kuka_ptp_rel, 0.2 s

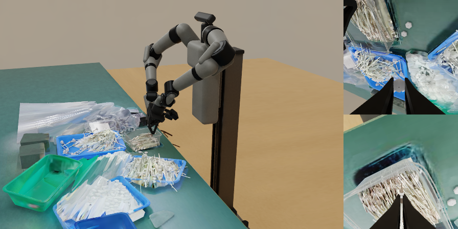R joints -48 45 -88 -120 -49 4 -67, 306 -37 72, -2 2 -100, 31 95 1, 3. L joints -68 71 -95 -123 -67 -17 -19, 360 112 178, 29 -42 -86, 10 91 -40, 13. Torso joints 640. Base. Camera 777 1713 833, -29 -89 -34, -95 31 0

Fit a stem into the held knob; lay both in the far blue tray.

R: PTP_REL {A1 -0.61, A2 0.15, A3 5.10, A4 0.36, A5 8.05, A6 -2.44, A7 -1.40}
R: GRIP(0.0)
L: GRIP(0.0)
